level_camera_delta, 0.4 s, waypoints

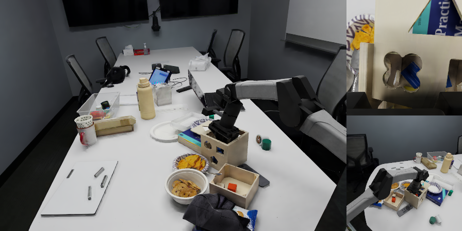R 172 528 769, -34 94 1, 68 24 70, 33. Camera 618, -3 42 91, 100 8 0

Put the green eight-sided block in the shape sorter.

R509380528524507509501
